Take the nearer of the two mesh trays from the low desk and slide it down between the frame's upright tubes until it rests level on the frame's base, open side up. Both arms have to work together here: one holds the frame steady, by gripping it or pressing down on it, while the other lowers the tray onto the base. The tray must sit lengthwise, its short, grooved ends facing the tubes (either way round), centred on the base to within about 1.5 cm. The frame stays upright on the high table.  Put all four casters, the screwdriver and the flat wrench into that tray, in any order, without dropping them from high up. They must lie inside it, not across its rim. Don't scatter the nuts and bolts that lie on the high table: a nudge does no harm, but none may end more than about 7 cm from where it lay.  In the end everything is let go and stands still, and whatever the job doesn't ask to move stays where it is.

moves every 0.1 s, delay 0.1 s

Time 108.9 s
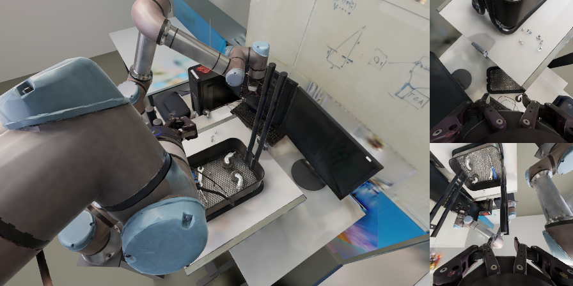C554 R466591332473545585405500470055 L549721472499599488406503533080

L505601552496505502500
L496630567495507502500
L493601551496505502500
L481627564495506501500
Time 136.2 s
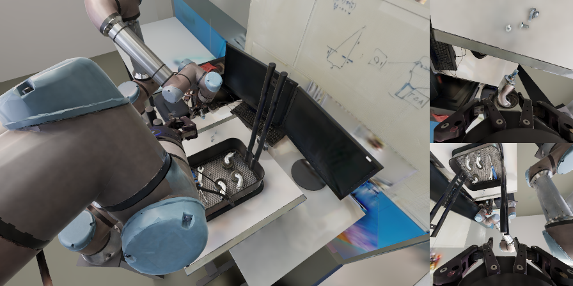C554 R466591332473546585405500470055 L473722463469590530431500428061

L512444431500493500490
L510456445500495500490
L510455444500494500490
L511453442500494500490
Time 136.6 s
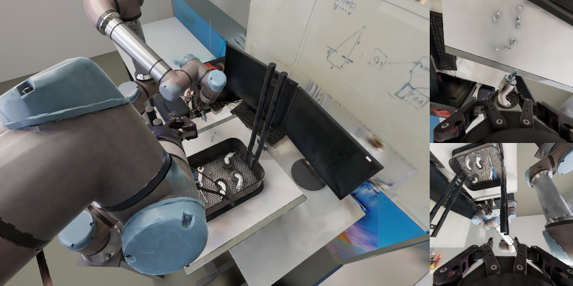C554 R466591332473546585405500470055 L475709448468590528434500425061

L512449436500494500490
L514445430500493500490
L511457445500495500490
L511456443500494500490
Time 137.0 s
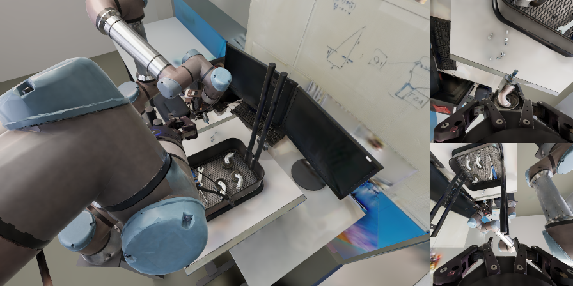C554 R466591332473546585405500470055 L478697433466590526438500421061

L511454441500494500490
L512450435500494500490
L513445430500493500490
L511458445500495500490
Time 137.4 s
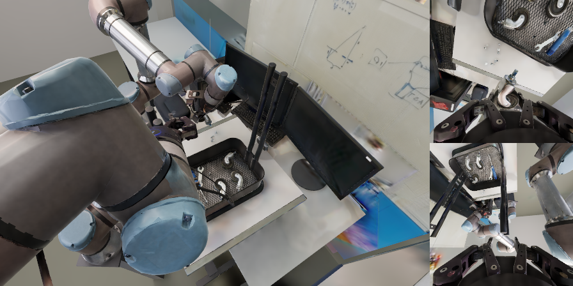C554 R466591332473546585405500470055 L481686419465591524442500418061

L511457444500494500490
L511456442500494500490
L511457444500494500490
L510459446500495500490
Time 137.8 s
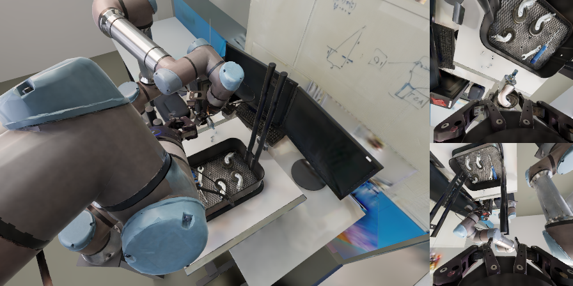C554 R466591332473546585405500470055 L484675406464591522447500415061

L508470461500496500490
L505481474
L503490485
L502496492
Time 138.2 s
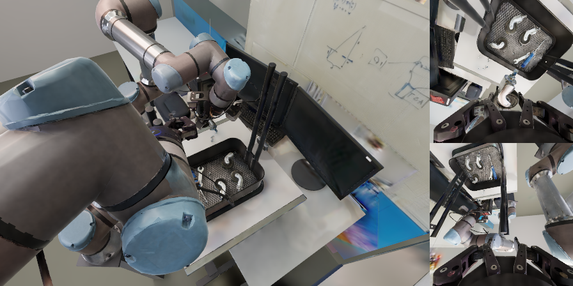C554 R466591332473546585405500470055 L485668397464591521449500414061

L501499496
L501501498
hold
hold
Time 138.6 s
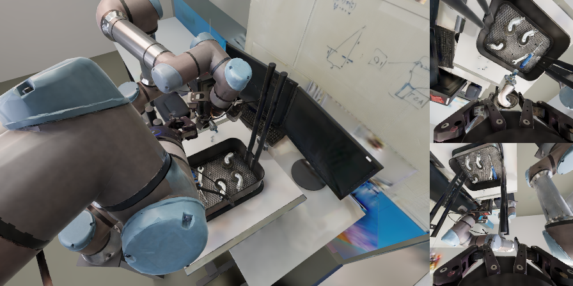C554 R466591332473546585405500470055 L486667395463591521450500414061

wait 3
L502509498
L508529490
L515560479
L521593470
